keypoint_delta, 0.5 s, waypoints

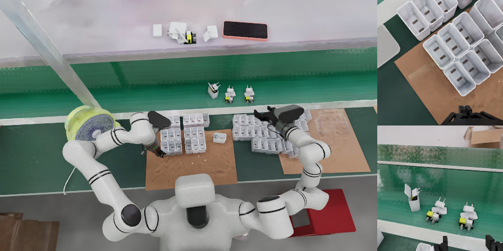R 326 885 478, -26 57 78, 95 2 30, 62. L -146 960 298, 2 100 3, 85 0 -53, 5. Camera 1038, -1 91 42, 100 1 0

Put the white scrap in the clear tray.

L415513650498500514505500505
